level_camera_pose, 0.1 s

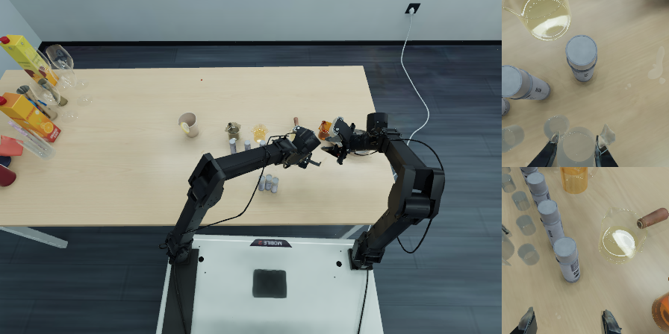R 267 838 534, -72 60 34, 44 1 90, 44. L 162 862 499, 25 84 49, 89 -1 -45, 25. Camera 957, -1 88 47, 100 1 0
R567709384428560534544501590044 L541715375525584549589499455025

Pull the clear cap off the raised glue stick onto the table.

R573707380430567526537502593044 L546719377522583552592500461000
